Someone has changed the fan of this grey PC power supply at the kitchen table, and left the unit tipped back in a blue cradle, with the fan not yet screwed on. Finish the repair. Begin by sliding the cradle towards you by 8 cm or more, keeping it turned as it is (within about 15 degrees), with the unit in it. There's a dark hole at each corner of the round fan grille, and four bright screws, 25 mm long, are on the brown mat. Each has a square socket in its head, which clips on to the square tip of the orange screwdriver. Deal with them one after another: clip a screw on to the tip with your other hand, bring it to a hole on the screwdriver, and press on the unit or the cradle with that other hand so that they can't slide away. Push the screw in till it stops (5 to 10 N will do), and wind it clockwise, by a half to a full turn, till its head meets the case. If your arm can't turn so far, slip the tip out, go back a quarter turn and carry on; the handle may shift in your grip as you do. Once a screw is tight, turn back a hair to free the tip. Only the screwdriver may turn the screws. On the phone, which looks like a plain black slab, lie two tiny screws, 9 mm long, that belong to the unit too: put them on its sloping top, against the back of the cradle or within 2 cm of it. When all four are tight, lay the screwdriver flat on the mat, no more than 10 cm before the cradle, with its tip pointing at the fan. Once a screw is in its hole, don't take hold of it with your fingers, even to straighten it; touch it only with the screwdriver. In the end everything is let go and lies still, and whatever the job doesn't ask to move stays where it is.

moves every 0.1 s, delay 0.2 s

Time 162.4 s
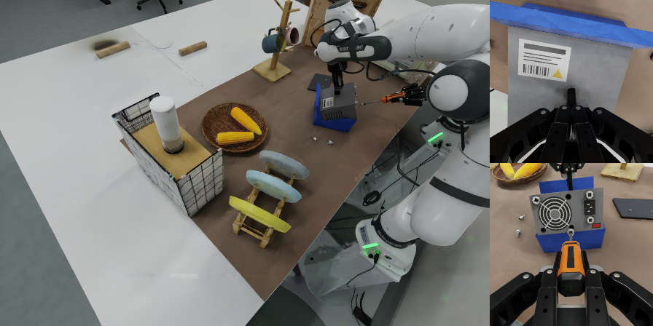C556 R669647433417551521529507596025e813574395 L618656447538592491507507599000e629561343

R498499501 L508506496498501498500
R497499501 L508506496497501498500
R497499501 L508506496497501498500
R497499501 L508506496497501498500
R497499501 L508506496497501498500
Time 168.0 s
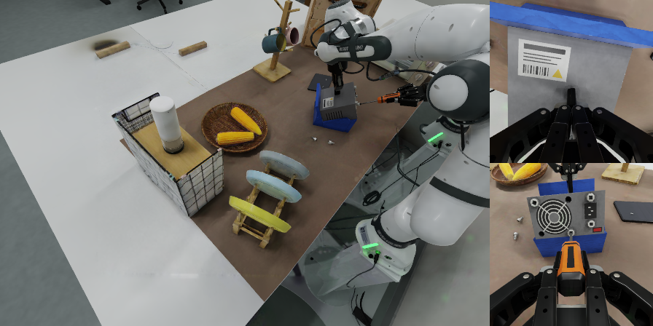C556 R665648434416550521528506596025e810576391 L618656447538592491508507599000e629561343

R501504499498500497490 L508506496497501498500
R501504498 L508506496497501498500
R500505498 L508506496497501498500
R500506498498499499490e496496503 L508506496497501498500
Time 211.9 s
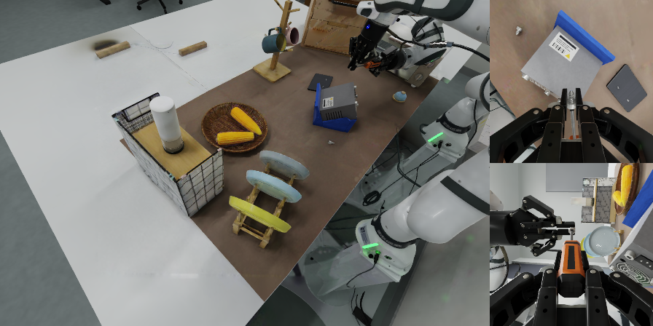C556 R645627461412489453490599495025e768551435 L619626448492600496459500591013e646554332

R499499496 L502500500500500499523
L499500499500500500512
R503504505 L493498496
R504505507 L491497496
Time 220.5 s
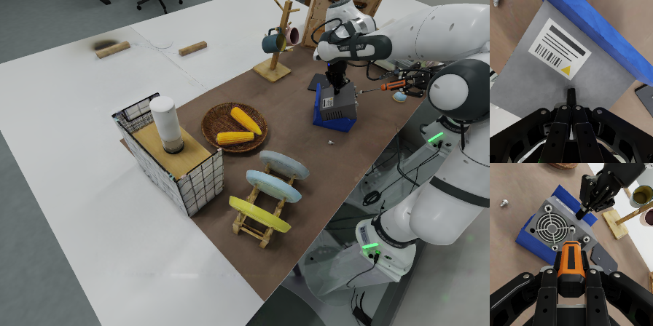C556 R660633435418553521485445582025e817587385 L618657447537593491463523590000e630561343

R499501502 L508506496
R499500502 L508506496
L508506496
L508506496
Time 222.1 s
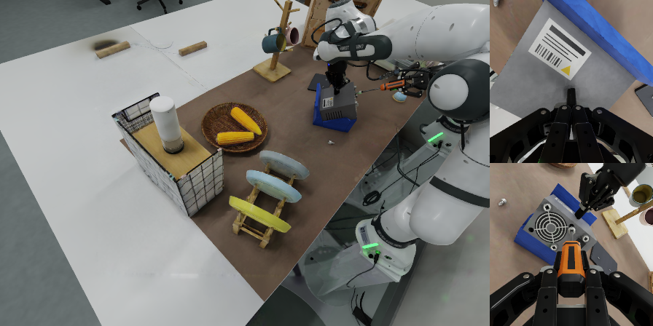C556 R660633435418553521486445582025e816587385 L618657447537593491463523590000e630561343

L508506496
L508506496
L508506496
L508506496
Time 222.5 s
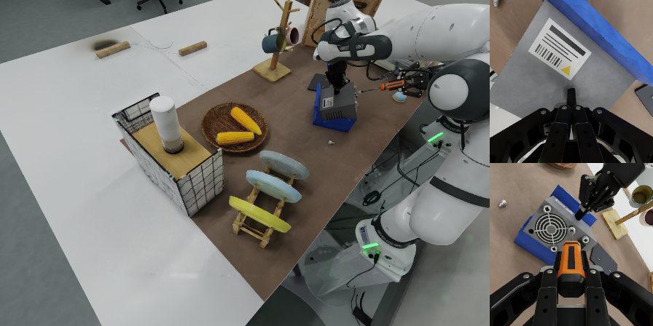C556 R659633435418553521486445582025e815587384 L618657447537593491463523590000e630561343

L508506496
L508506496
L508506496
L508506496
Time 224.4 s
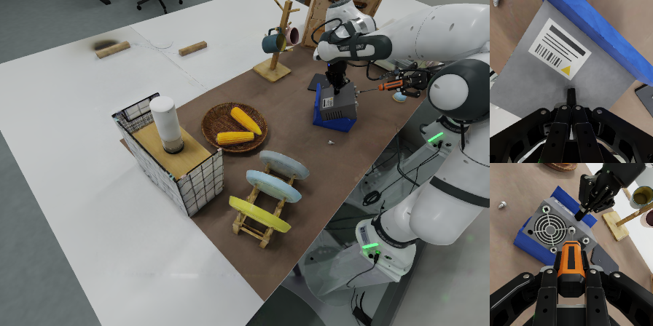C556 R658634436417552519485446583025e813586384 L618657447537593491463523590000e630561343

R497505501 L508506496
R498505501500500499490 L508506496
R498506500 L508506496
R498506500 L508506496
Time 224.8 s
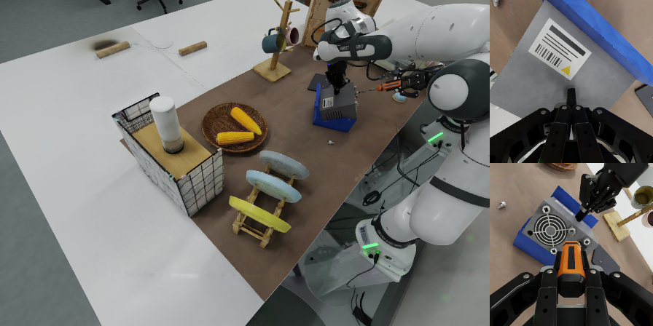C556 R657635436417552519485446583025e812586384 L618657447537593491463523590000e630561343

R498506500 L508506496
R499506500 L508506496
R500505500 L508506496
R500505500 L508506496
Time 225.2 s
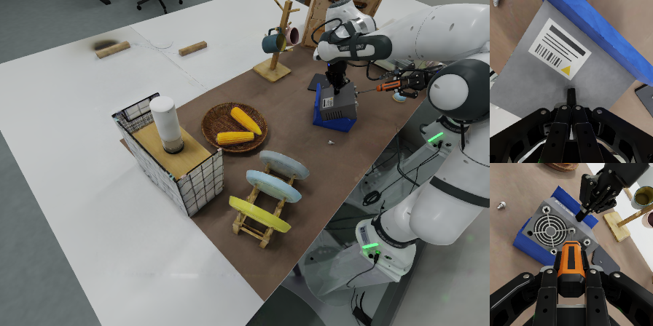C556 R657635436417552519485446583025e811586383 L618657447537593491463523590000e630561343

R500505500 L508506496
R500505500 L508506496
R500505500 L508506496
R500504499 L508506496
R500504499e498495503 L508506496
R500504500 L508506496
R500504500 L508506496
R500504500 L508506496
R500504500 L508506496
R500502500494504501490 L508506496
R499500500487508503490 L508506496
R499500500481512504490 L508506496
R499500500478515505490 L508506496
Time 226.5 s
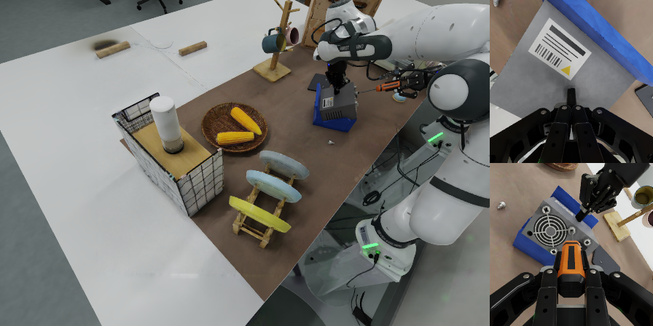C556 R657635436417552519487448585025e811585384 L618657447537593492463523590000e630561343

R499500500476515505490 L508506496
R499500500476516505490 L508506496
R499500500475516505490 L508506496
R499500500475516505490 L508506496
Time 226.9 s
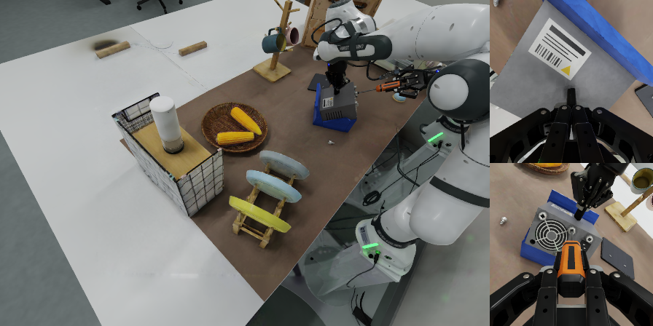C556 R657635436417551520504468595025e810581386 L618657447537593492463523590000e630561343

R499500501474515506490 L508506496
R499500501474515506490 L508506496
R499500501474515505490e490476521 L508506496
R499500501474515505490e490475522 L508506496
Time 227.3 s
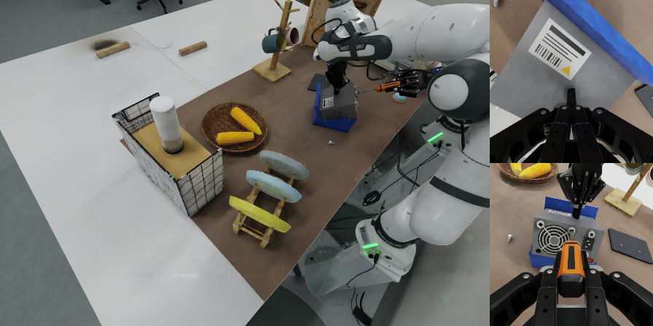C556 R657636436416550521517488598025e808577389 L618657447537593492463523590000e630561343

R499500501474515505490 L508506496
R499500501474515505490 L508506496
R499500500474515505490 L508506496
R499499500474515505490 L508506496
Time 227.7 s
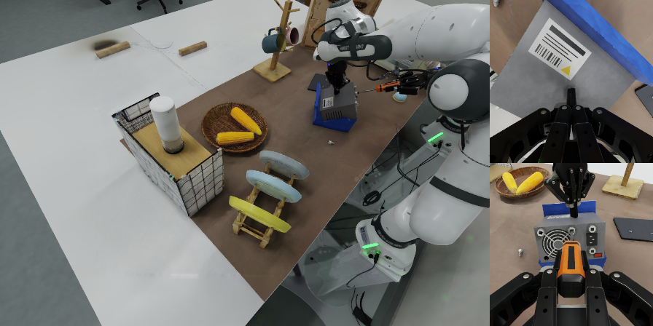C556 R657636436416550521531511594025e806573393 L618657447537593492463523590000e630561343

R499499500475515504490 L508506496
R499499500475515504490 L508506496
R499499501474515505490e492485516 L508506496
R499500501474515505490e493488513 L508506496
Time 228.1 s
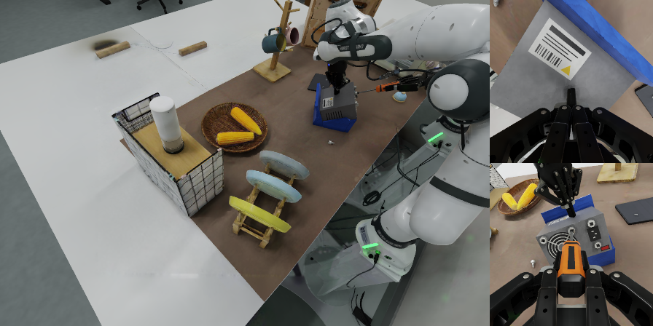C556 R656636436417551522543534584025e804569396 L618657447537593492463523590000e630561343

R499500501475515505490 L508506496
R499500501475514505490 L508506496
R499500501475514505490 L508506496
R499500501474515505490 L508506496
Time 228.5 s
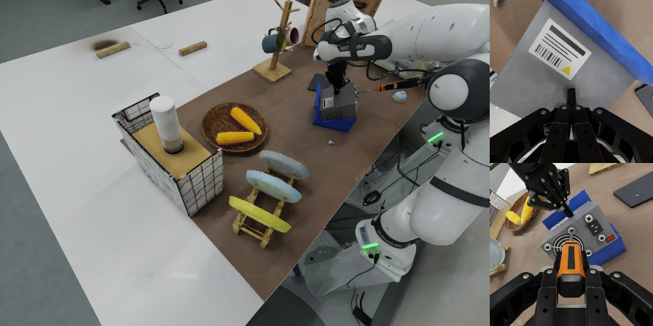C556 R656636435417551522551554567025e802567399 L618657447537593492463523590000e630561343

R499500500474515505490 L508506496
R499499500474515505490 L508506496
R499499501481511503490 L508506496
R499500501488506502490 L508506496
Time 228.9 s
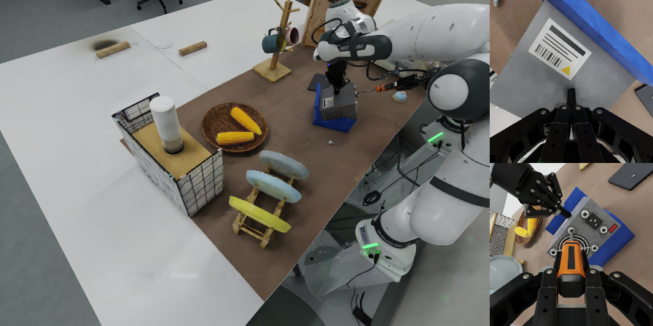C556 R656636435417551523555570545025e801565400 L618657447537593492463523590000e630561343

R499500501493503501490 L508506496
R499500501495502500490 L508506496
R499500501495501500490 L508506496
R499500501496501500490 L508506496
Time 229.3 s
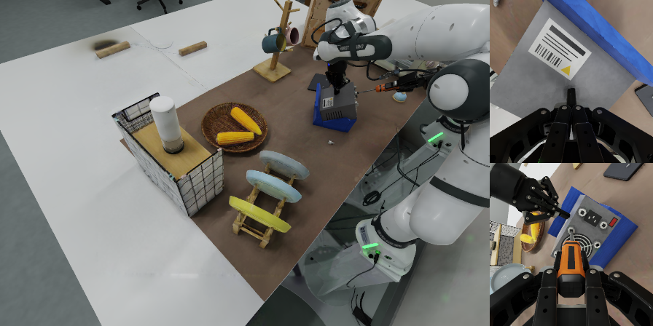C556 R656635435417551523556574538025e800564401 L618657447537593492463523590000e630561343

R500500501496501500490 L508506496
R500500501496501500490 L508506496
R500500501496501500490 L508506496
R500500501496501500490 L508506496
R500500501496501500490 L508506496
R500500501496501500490 L508506496
R500500501496501500490 L508506496
R500500501496501500490 L508506496
R500500501496501500490 L508506496
R499500501484508503490 L508506496
R499500501472516506490 L508506496
R499499501463521508490 L508506496
R499499501459524509490 L508506496
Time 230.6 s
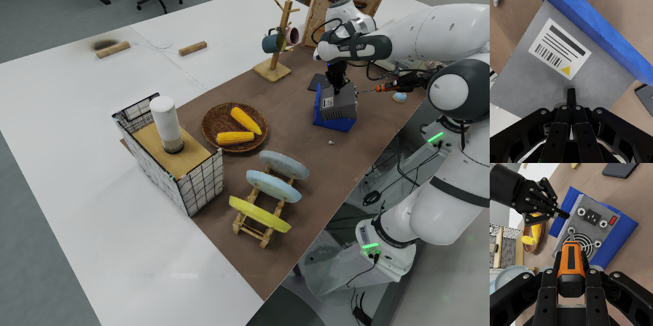C556 R656636435417551522556578527025e800564401 L618657447537593492463523590000e630561343

R498499501457525509490 L508506496
R498499501457526509490 L508506496
R498499501456526509490 L508506496
R499499501456526510490 L508506496
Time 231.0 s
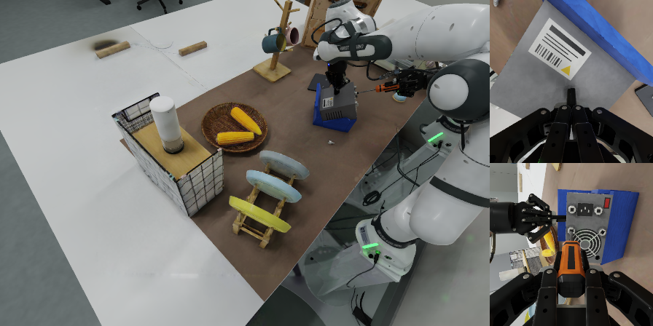C556 R656635436417552522548585481025e798562403 L618657447537593492463523590000e630561343

R499499501456526510490e497495508 L508506496
R499499501456526510490 L508506496
R499500500456526510490 L508506496
R499499500456527510490 L508506496
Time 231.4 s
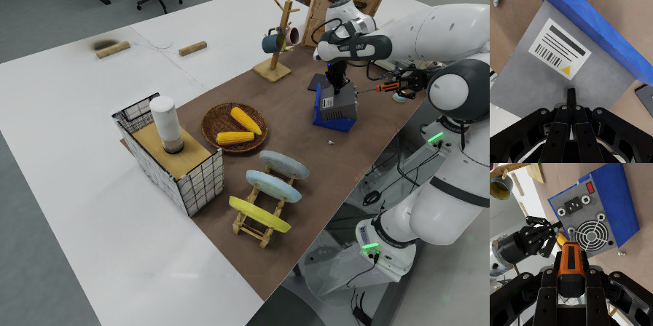C556 R656635436418552522529572437025e797561405 L618657447537593492463523590000e630561343

R499499501456527510490 L508506496
R499499501455527510490 L508506496
R499500501455527511490 L508506496
R499500501455527511490 L508506496
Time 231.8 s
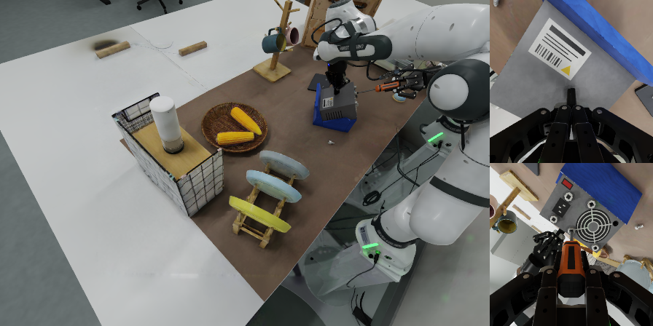C556 R656635436418553521503542409025e797560406 L618657447537593492463523590000e630561343

R499500501455527511490 L508506496
R499500501455527511490 L508506496
R499500501454528511490 L508506496
R499500501454528511490 L508506496
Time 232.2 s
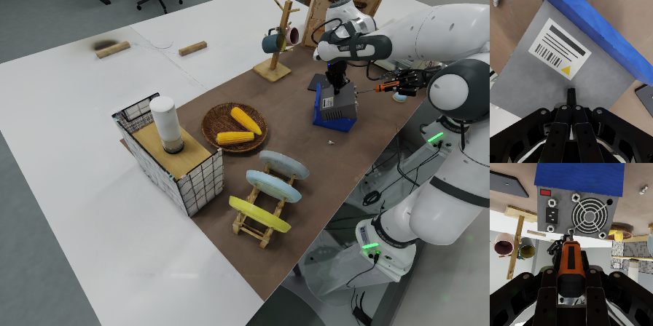C556 R656635436418553521476501403025e796560406 L618657447537593492463523590000e630561343

R499500501459524510490 L508506496
R500500502465521508490 L508506496
R500501500468519508490 L508506496
R500501500469518507490 L508506496
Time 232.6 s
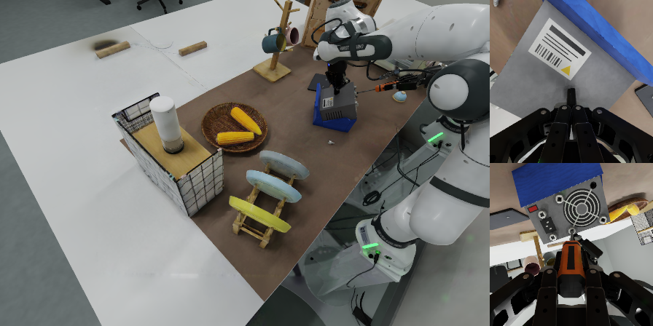C556 R656635436418553522455462419025e796560406 L618657447537593492463523590000e630561343

R500501500476514506490 L508506496
R500501500482509504490 L508506496
R500501500487506503490 L508506496
R500501500489505502490 L508506496
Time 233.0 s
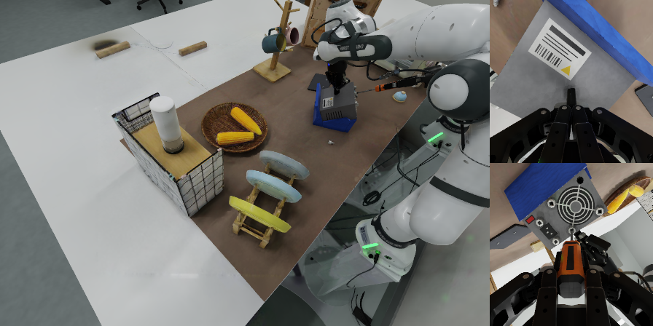C556 R656635436418553521449449431025e796560406 L618657447537593492463523590000e630561343

R500501500491504502490 L508506496498501498500
R500501500491504502490 L508506496498501498500
R500501500491504502490 L508506496498501498500
R500501500491504502490 L508506496498501498500
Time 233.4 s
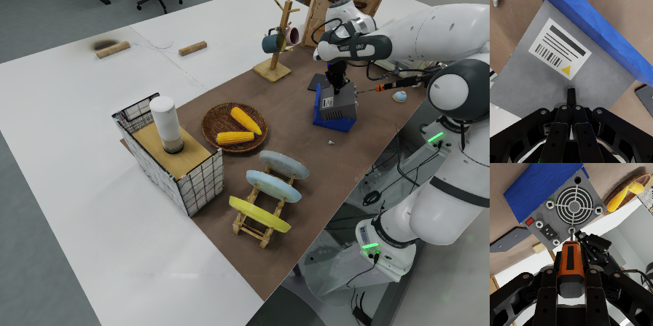C556 R656635436418553521449448432025e796560407 L618657448537593492463523590000e630561343

R500501500492504502490 L508506496498501498500
R500501500492504502490 L508506496498501498500
R500501500492504502490 L508506496498501498500
R500501500492503502490 L508506496498501498500
R500501500492503502490 L508506496498501498500
R500500500499499500490 L508506496498501498500
R500500500506495499490 L508506496498501498500
R500500500513491497490 L508506496498501498500
R500500500518488496490 L508506496498501498500
R501500500522485495490 L508506496498501498500
R501501500523484495490 L508506496498501498500
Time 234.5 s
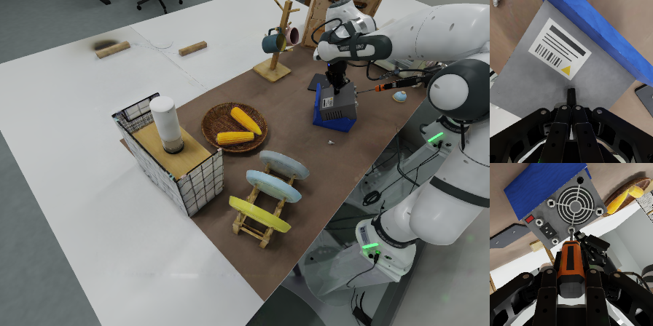C556 R655635436418553521452456424025e796560406 L618657448537593492463523590000e630561343

R501501500517488496490 L508506496498501498500
R501501500510492498490 L508506496498501498500
R501500500499499501490 L508506496498501498500
R501500499491505503490 L508506496498501498500
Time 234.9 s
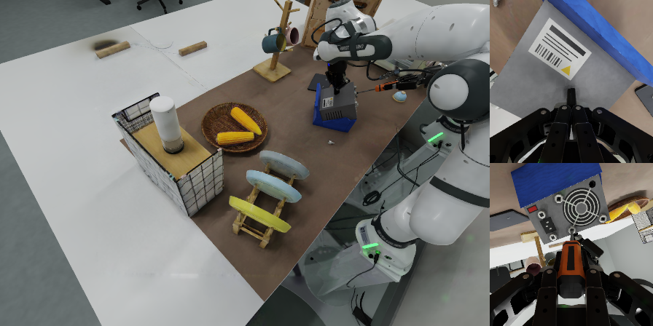C556 R655635436418553522459471414025e796560406 L618657448537593492463523590000e630561343

R504498499491505503490 L508506496498501498500
R506496498492504503490 L508506496498501498500
R511491498494502502490 L508506496498501498500
R515488497496502502490 L508506496498501498500
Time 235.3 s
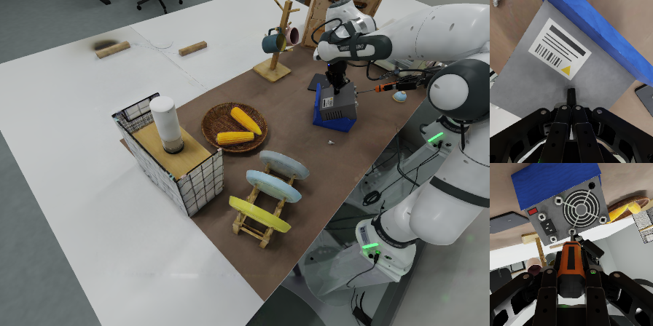C556 R656636436418553522457467416025e797560407 L618657448537593492463523590000e630561343

R515488497496501502490e522501510 L508506496498501498500
R513490497498501502490 L508506496498501498500
R510492498 L508506496498501498500
R508493499 L508506496498501498500
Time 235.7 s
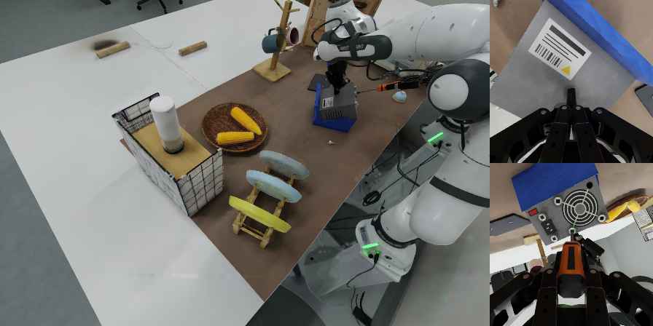C556 R657634436418554521456465417025e798560408 L618657448537593492463523590000e630561343

R508493499 L508506496498501498500
R508493499 L508506496498501498500
R507492499498501502490 L508506496498501498500
R505492499498501502490 L508506496498501498500
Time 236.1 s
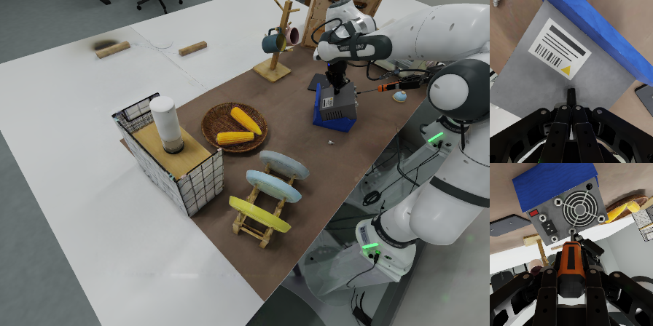C556 R658634435418554520456465417025e799560409 L618657448537593492463523590000e630561343

R503493500 L508506496498501498500
R501496501 L508506496498501498500
L508506496498501498500
L508506496498501498500
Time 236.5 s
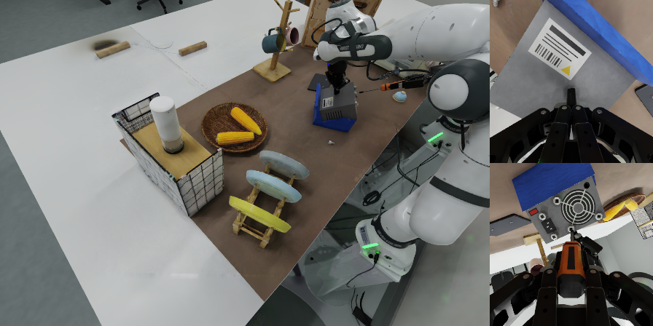C556 R660632435418553520456464418025e802560409 L618657448537593492463523590000e630561343

L508506496498501498500
L508506496498501498500
L508506496498501498500
L508506496498501498500
L508506496498501498500
L508506496498501498500
L508506496498501498500
L508506496498501498500
R496497503500495505490 L500494498499501499500
R494492507499490509490 L491482500
R495491508499490510490 L489478500500501500500
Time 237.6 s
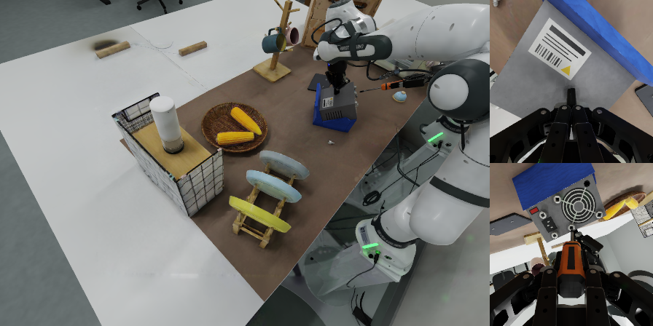C556 R659632435416551519458462417025e803560410 L618657447537593492464523590000e630561343

R496492512500487512490e526513492 L486467491501504502530
R494492514500485515490e524517484 L483459481502506504530
R497494512500487513490 L483460479502506504528
R499494516500489513490 L486464468502508506516
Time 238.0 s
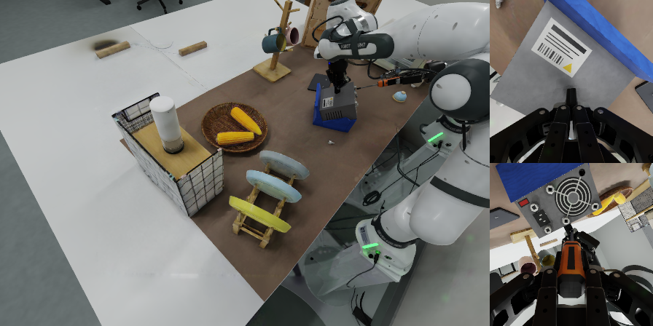C556 R655631438411544508472457414025e805561410 L617653446536593492466521592014e631560341

R497492518500489514490 L490471459503510506500
R495491518500488514490 L492477453502511507500
R493491521501488515490 L493482447503511507500
R493492522501487515490 L494486445503511508500
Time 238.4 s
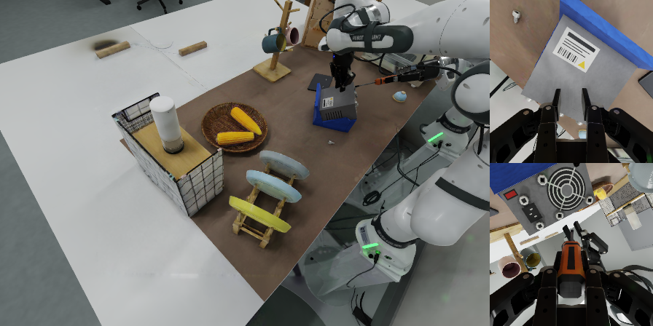C556 R654630442406533496487452413025e806562408 L615645439531595492474517595030e638556334

R492493522502488514490 L495489446504511507500
R491495523501487514490 L495496448505512508500
R488496523501486515490 L495503450506513509500
R488497521500488513490 L495504458506511508500
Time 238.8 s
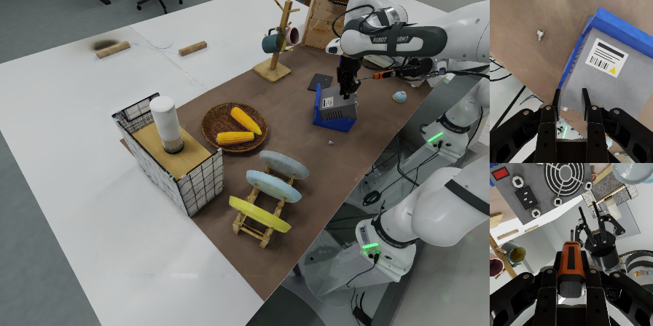C556 R652628447404520483505451413025e802561408 L615644424524597490486514598030e648552324

R487499523500488514490 L496513463506511508500
R486498522500487514490 L496520468507511508500
R485497520500489514490 L496522475506511507500
R483496522500489514490 L497527478506511507500
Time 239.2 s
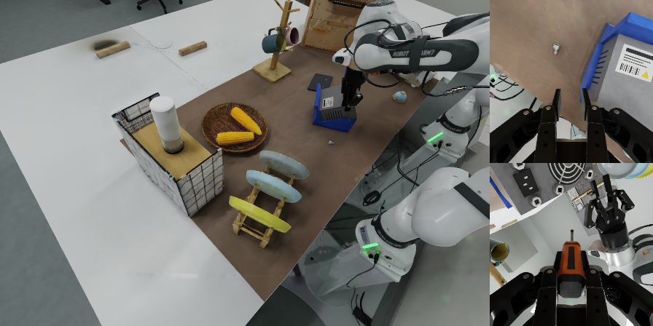C556 R650628453406507468525452416025e790555417 L615651411514599492499508600030e658551314

R482495522500489514490 L497529483506511507500
R482494521500489514490 L498528486506511507500
R484495518499492512490 L498519491505508505500
R487496513500495509490 L498514494504507504500
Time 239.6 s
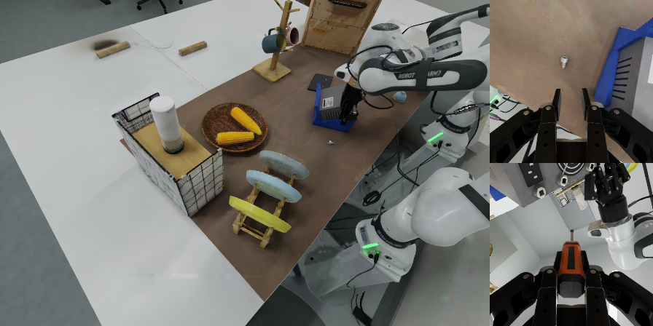C556 R648627457409498458538454420025e780551428 L614661405508600495508505600030e663551310

R490495507500497507490 L498509497504507504500
R494493503501499505490 L498508499504506504500
R496492501502499505490 L499506500503505504500
R498491501502500504490 L499503501503505503500
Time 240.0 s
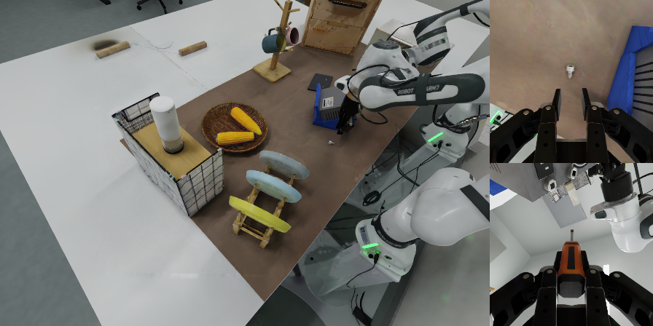C556 R645629460411493455543454422025e774550438 L614669401505600497515503599030e664552309

R499493501502500503490 L499501503503504503500
R499496502 L499499504503504502500
R500498501 L499499505502503502500
L500498505502503502500
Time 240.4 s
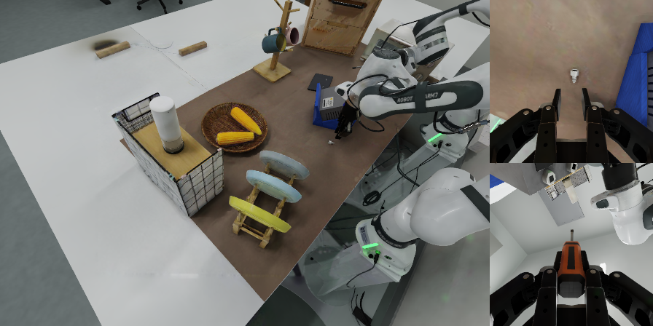C556 R644626460411492454545457422025e774550439 L614673399502600498518502598030e665552308

L500498506502503502500
L500495507502503502500
L499493508502502501500
L499491509
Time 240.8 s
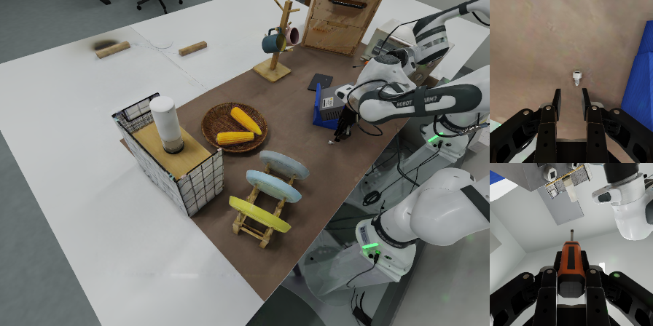C556 R644626461411491454545457421025e774550439 L614675398501600498521502598030e665552308

L499490509
L499489509
L499489509
L499490509
L500492508
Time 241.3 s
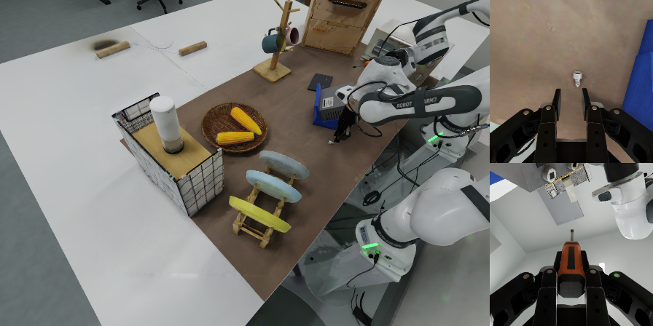C556 R644626460412491454545457421025e774550439 L614675398500600499521501598030e665552308

L501495506
L501498503
hold
hold
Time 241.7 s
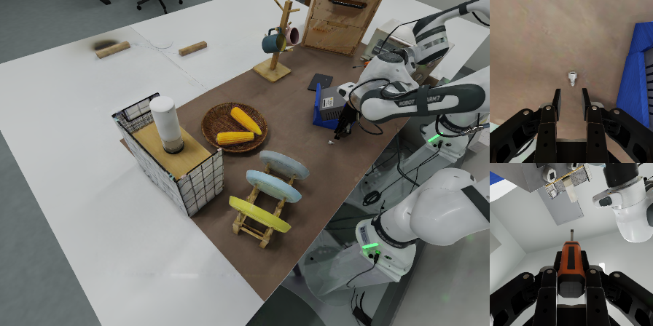C556 R644626460412491454545457421025e774550439 L613673400499600501522499598030e666552307

hold
hold
hold
hold
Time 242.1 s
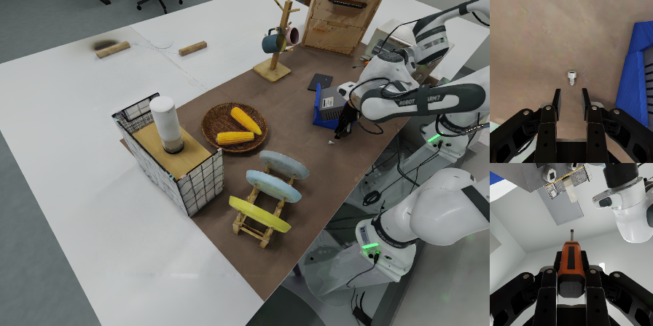C556 R644626460412491454545457421025e774550439 L614673400500600500522500598030e666552307

hold
hold
hold
hold
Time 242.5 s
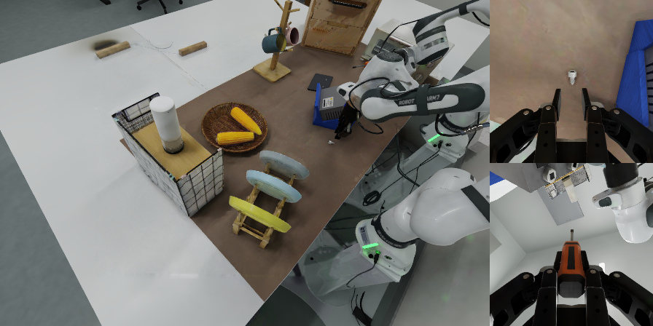C556 R644626460412491454545457421025e774550439 L614673400500600500522500598030e666552307

hold
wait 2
R500500500516502509490 L499512500500501501500
R500500500532503517490 L499524500500502501500
R500500501545505524490 L499536500500504501500
